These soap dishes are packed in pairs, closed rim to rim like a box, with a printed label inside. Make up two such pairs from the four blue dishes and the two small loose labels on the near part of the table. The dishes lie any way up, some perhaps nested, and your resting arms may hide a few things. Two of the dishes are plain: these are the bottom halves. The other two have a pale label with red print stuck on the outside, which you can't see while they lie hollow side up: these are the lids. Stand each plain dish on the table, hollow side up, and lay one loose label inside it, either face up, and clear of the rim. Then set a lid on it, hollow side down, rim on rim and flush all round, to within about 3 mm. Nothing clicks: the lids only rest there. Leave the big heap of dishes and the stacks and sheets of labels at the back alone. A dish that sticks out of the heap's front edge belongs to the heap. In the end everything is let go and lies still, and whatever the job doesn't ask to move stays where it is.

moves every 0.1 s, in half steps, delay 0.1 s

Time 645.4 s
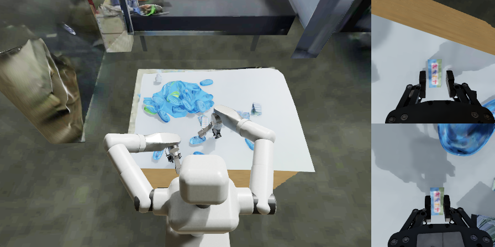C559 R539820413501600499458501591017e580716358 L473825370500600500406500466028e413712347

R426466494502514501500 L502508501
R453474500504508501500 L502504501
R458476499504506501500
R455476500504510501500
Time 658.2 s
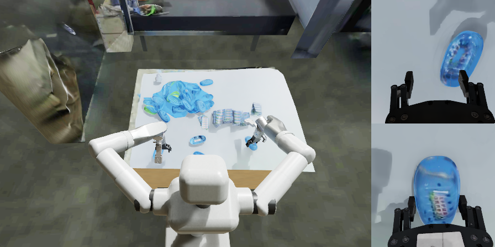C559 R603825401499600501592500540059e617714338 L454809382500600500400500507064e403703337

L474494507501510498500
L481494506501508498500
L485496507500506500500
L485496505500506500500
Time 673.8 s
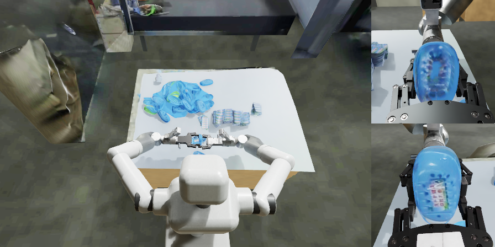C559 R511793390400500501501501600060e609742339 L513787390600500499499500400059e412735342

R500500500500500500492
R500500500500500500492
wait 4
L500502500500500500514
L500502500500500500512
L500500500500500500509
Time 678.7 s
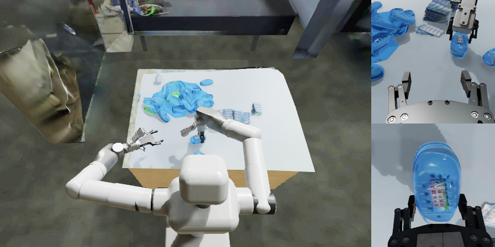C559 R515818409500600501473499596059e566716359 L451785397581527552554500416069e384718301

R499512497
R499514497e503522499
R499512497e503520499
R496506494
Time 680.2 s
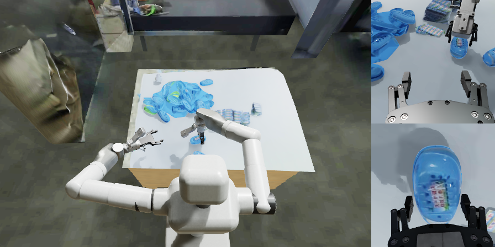C559 R515821409500600500473500596069e566720359 L451785397581527552554500416069e384718301

R500500500500500500494
hold
R500500500500500500507e504510500
R500500500500500500507e506510500
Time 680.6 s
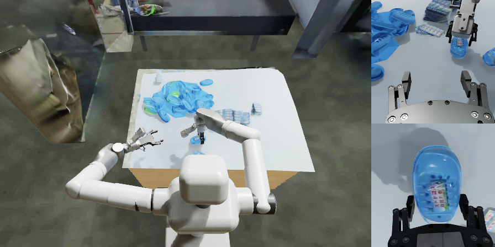C559 R515821409501600501472499596065e566720359 L451785397581527552554500416069e384718301

R500500496497500501505
hold
hold
hold
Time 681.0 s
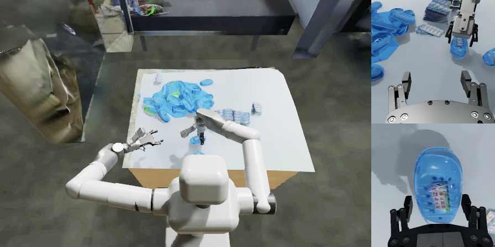C559 R515821409500600500473500596069e566721359 L451785397581527552554500416069e384718301

hold
hold
hold
hold
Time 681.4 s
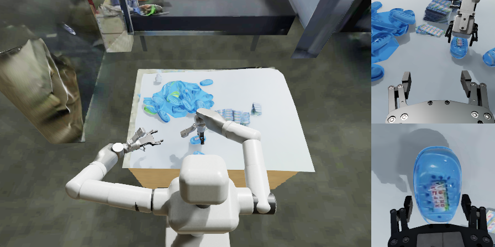C559 R515821409500600500472500596069e567720359 L451785397581527552554500416069e384718301

R500480500
R500460500
R520446503
R540444500
R582444498
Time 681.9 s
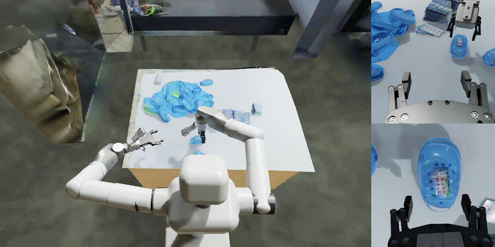C559 R519813408500600499473501596069e574715358 L451785397581527552554500416069e384718301

R609442494
R619446495
R611450494
R581462494
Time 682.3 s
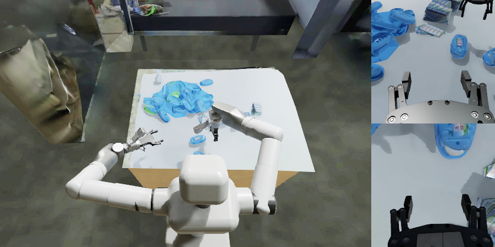C559 R540802407500600499472501596069e589706355 L451785397581527552554500416069e384718301

R556474497
R524488498
R509494499
R498498499
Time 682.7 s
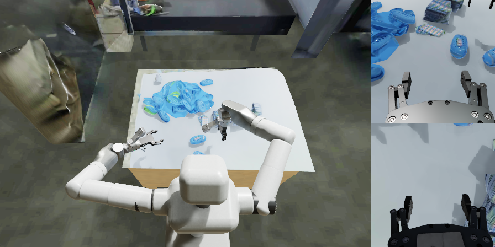C559 R547799406500600500473500596069e596703351 L451785397581527552554500416069e384718301

hold
hold
hold
hold
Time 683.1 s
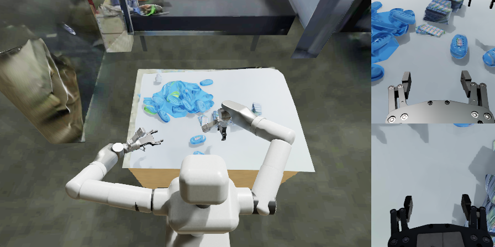C559 R547799406500600500473500596069e596703351 L451785397581527552554500416069e384718301

hold
hold
hold
hold
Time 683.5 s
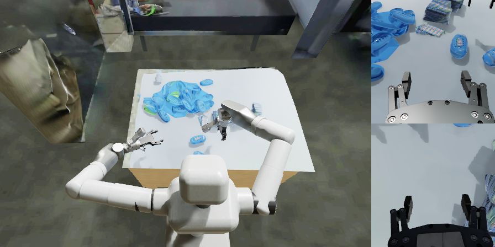C559 R547799406500600500473500596069e596703351 L451785397581527552554500416069e384718301

hold
hold
hold
hold
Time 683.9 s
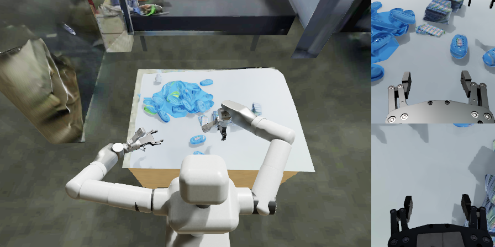C559 R547799406500600500473500596069e596703351 L451785397581527552554500416069e384718301

done
